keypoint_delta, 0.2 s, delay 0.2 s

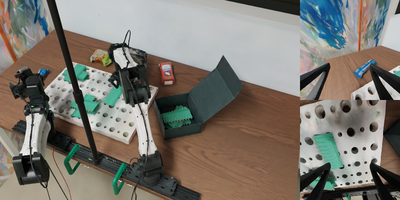R -116 938 902, 5 100 3, 83 -2 -55, 90. L -574 843 869, -71 6 70, 70 6 71, 91. Camera 1050, 1 75 67, 100 -1 0

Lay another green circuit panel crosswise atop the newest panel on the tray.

R559486476522500514487500487 L500500500503500503497499497
